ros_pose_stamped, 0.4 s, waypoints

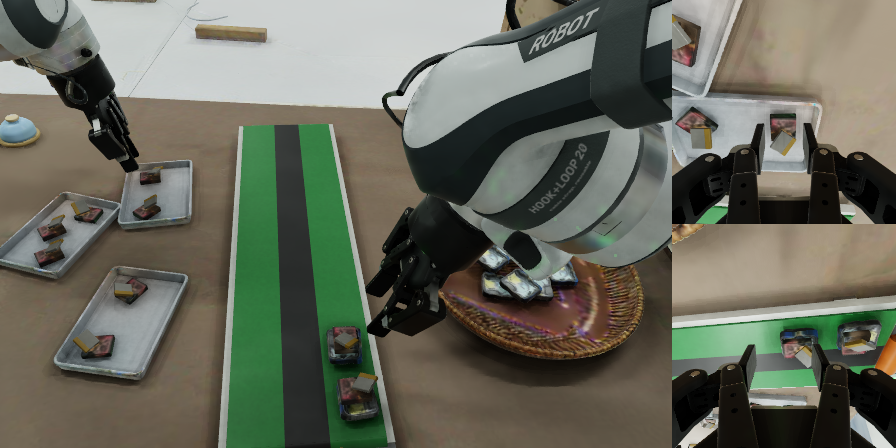R 369 -80 82, 2 43 -90, -100 3 -1, 51. L 690 287 49, 6 -24 -97, 97 25 0, 34. Camera 6 -17 516, 75 -3 -66, -1 -100 3
right_pose: {position: {x: 0.3686, y: -0.0797, z: 0.0820}, orientation: {x: -0.682, y: 0.697, z: 0.151, w: 0.165}}
right_gripper: {position: 0.0506}
left_pose: {position: {x: 0.6902, y: 0.2869, z: 0.0486}, orientation: {x: 0.609, y: 0.783, z: -0.077, w: 0.098}}
left_gripper: {position: 0.0339}

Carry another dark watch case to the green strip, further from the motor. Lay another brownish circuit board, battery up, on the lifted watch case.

right_pose: {position: {x: 0.4174, y: -0.2296, z: 0.1013}, orientation: {x: -0.475, y: 0.853, z: 0.108, w: 0.188}}
right_gripper: {position: 0.0501}
left_gripper: {position: 0.0343}
